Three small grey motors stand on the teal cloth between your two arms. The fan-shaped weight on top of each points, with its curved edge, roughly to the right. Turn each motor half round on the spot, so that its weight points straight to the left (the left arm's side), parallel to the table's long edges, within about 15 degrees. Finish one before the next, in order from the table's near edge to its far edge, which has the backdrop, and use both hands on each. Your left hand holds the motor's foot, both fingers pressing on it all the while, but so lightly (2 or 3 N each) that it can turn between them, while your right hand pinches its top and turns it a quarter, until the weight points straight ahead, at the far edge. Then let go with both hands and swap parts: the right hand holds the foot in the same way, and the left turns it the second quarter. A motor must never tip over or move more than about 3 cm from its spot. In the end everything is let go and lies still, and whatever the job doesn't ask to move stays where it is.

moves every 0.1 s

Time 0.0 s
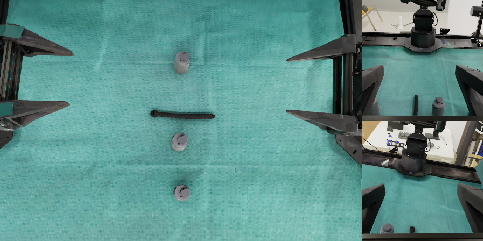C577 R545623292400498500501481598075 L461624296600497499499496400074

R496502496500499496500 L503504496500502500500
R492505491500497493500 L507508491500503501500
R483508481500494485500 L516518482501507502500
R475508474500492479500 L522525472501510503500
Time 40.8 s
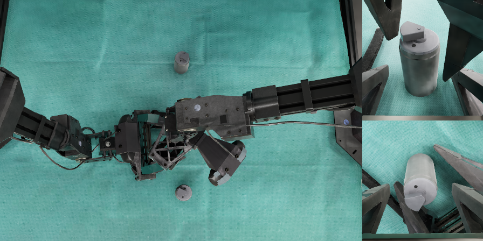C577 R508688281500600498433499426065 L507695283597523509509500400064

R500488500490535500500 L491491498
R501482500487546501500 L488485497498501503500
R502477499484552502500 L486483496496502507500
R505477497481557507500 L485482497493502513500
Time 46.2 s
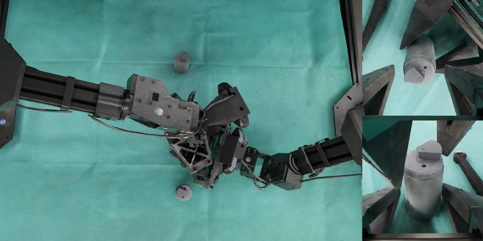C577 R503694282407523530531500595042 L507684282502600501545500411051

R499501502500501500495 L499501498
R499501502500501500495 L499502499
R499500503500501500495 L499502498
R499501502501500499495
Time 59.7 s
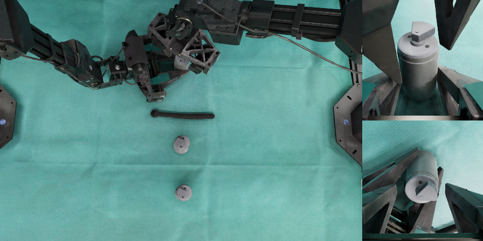C577 R508688330498600501582502442050 L510694330595522522523499403032

hold
hold
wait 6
R500499500500500500494
R501500500500501500494
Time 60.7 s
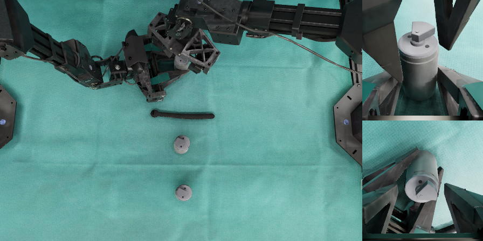C577 R508688330498600501582502442046 L510694330595522522523499403032

R500500499500500500487
R500500499500500500487
R500500500500500500487
R500500500500500500487
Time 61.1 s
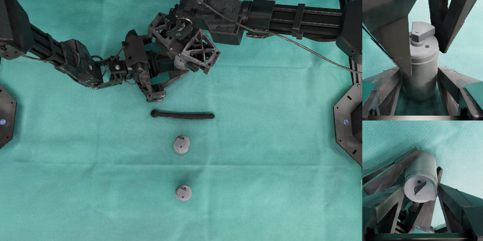C577 R508688329498600501582502442034 L510694330595522522523499403032

R500500500500501500487
R500500500500500500494
R499500500500500500494
R500500500500494500494
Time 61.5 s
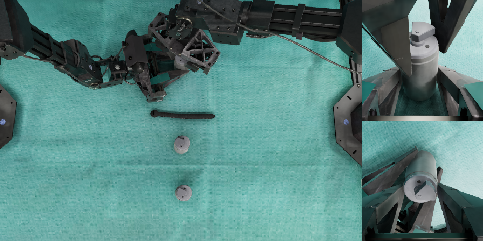C577 R508688330498600501582502442034 L510694330595522522523499403032

R500500500500489500504
R500500501500477500500
R500501500501468499500
R501501500501462499500
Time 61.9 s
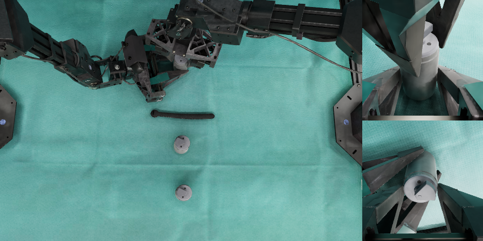C577 R508688329498600501596502472034 L509695330595523522523499403032

R501501500501459499500
R500501500501458499500
R500501500500458499500
R500502500500458499500
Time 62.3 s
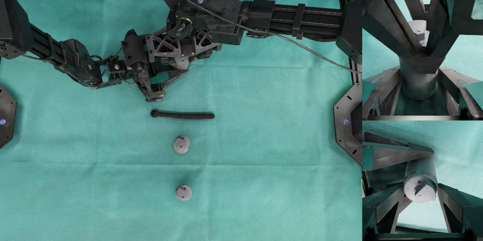C577 R507688329498600500598502519034 L509695330595523523523499403032

R500502500500458500500
R499502500501458500500
R499502501501459500500
R500502501501462500500
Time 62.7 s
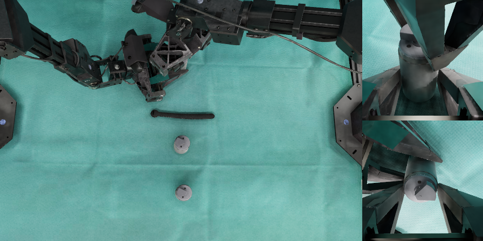C577 R507688329498600500569502572034 L509695330595523523523499403032

R500502500500464500500 L501499499
R500502500500473499500
R500502500500482499500
R500502500500491499500
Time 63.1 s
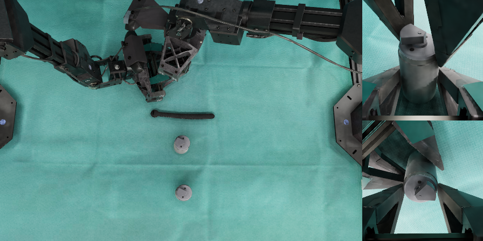C577 R507688328499600499543501590034 L509694330595522522523499403032

R499501500500497500500
R499501500
R499501500
R499502499
R499502499
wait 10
R500502501500500500514 L500500500500500500514
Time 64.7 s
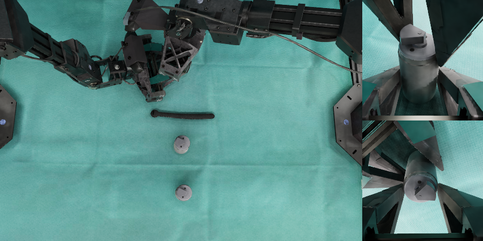C577 R507688328499600499542501591036 L509694330595522522523499403034

R499501500500500500512 L500500499500500500513
R499501500500500500507 L500500500500500501507
hold
hold
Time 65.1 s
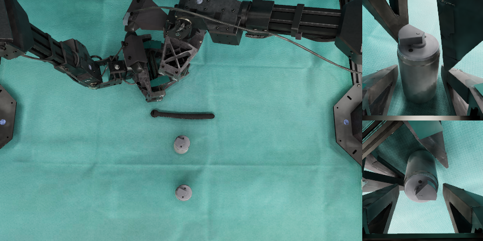C577 R507688328499600499542501591045 L509695330595523523523499403044

hold
R500498500500499501521 L499498499500500500521
R500496501500499501521 L497496499500500500521
R500492500501499502512 L494493498500500500511
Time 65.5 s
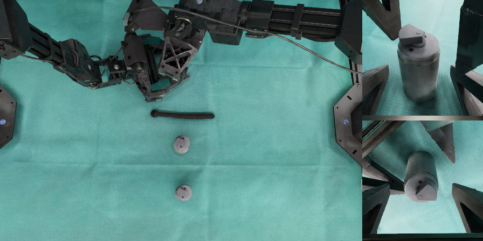C577 R507688328499600499541501591065 L509694330595523523524499403064

R501488499501498502500 L491492497
R501482500502498505500 L488490496499500504500
R503477499502498508500 L486488496499500508500
R506476499505497515500 L484487496497500515500
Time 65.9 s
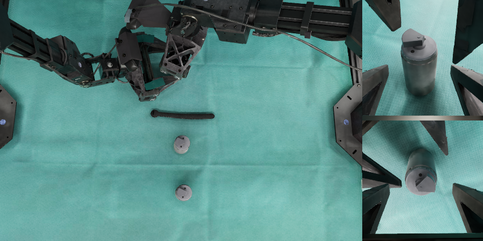C577 R507684328493600502539501592065 L505690329593529523524499403064

R508477497508497521500 L483488495496500519500
R512483496510497528500 L484487495495499522500
R515490495511497531500 L484487494493499524500
R516499495511497532500 L488484494491498524500
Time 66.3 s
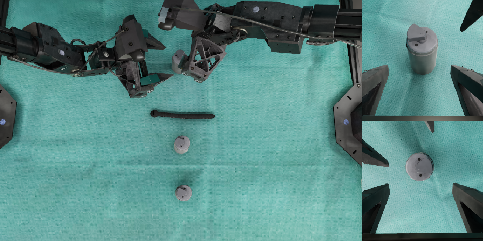C577 R510678328465593511536503593065 L499686328583551522525501403064

R516505495511497531500 L492481496491496523500
R513511496511498529500 L501480498490496523500
R511515497510498528500 L507479499490495523500
R507517498510498526500 L514483500489495524500
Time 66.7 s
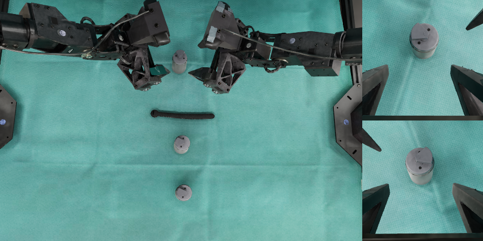C577 R513681327431569521531502595065 L498679328560578517531497405064

R505519499509499525500 L518484501490495525500
R503522501509500524494 L520491502489494527500
R503523501508499523494 L519494503489493528500
R503520501507500521494 L517497502490494526495
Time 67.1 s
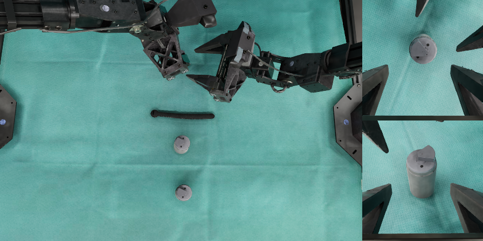C577 R512686327413541526529501596060 L503676329530595510539497408064

R504518501506500519500 L516498502491494524495
R506515501505501514500 L512499501493495518500
R507512501503501509500 L509499501495496512500
R507507501502501504500 L505499500497498506500
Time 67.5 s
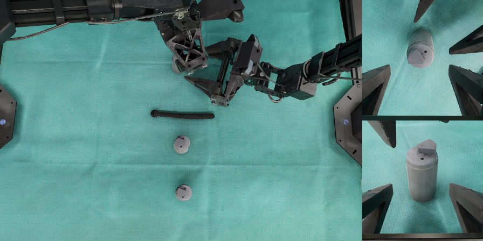C577 R511689327407523528529500596058 L507676330509600503544499410060

R508503500 L502501500499498503500
R508503500
R508504500 L502499501
R507504499 L503499501
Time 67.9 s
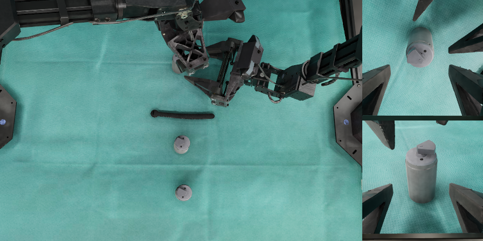C577 R511689327407522528529500596058 L506676330507600503544499410060

R507504499 L503499501
R507504499 L503499501
R507503499 L503499501
R507504499 L503499501
R507504499 L503498501
R507504499 L503499501
R507504499 L502499500
R508505499
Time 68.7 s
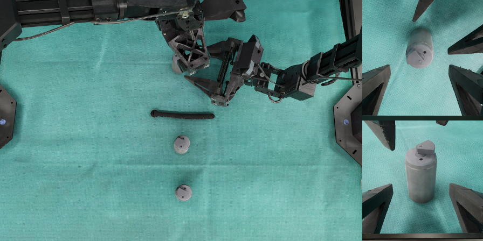C577 R511689327407522529529500596058 L507676330507600503545499411060

R507504499
R507504499
R507504499
R508505499
R508505499
R506502499
R505502500
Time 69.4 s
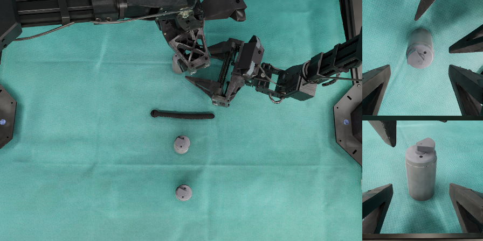C577 R512689327407523529529500596058 L507676330507600503545499411060

R505502500
R504502500
R501505501 L500503500
R498507502 L500506500499500501500
R492510503499500498500 L499511500499500502500
R487511505 L499515500499500503500
R484511506500500499495 L499516500499500503500
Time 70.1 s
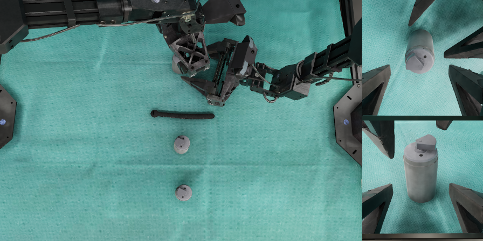C577 R509692328407524528529500596057 L507680330504600502545500411060

R483511507500500499495 L499516500499500503500
R485508506500500500495 L500513500
R489506505500501501495 L500511500500500502500
R495504504500501501495 L500506500500500501495
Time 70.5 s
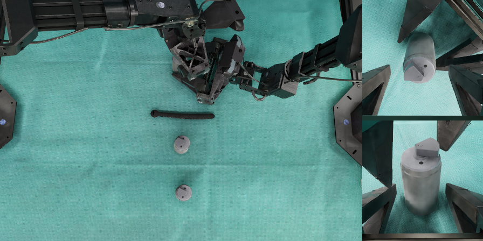C577 R504694329407524528529500596050 L506684330501600501545501411059

R498503502500500500495 L500503500500500500495
R500501501500500500495 L501500500500500500495
R501501501500500500495 L500500500500500500495
R501501502500501500495 L500499500500500500495
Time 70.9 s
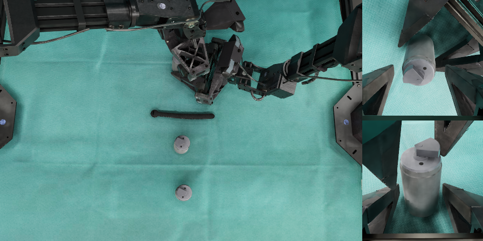C577 R503694329407524528529500596043 L507685329501600501545501411052

R501501502500501500495
R501501501500500500495
R501501501500500500495
R501501501500500500495
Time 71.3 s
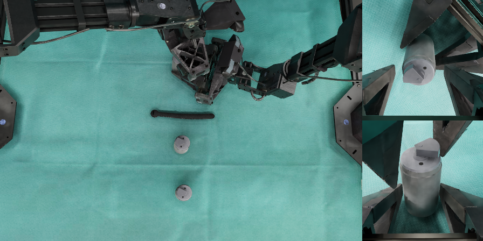C577 R503694329407524528529500596037 L507685329501600501545501411050

R501501502500501500495
R501501502500501500495
R500501500500500500495
R500501500500500500495
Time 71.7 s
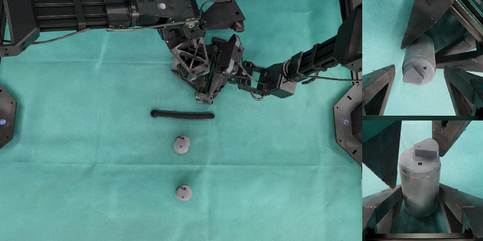C577 R503694330407524528529500596034 L507685329501600501545501411050

R500501500500500500495
R500500501500500500509
R498499500 L499499500
R498499501
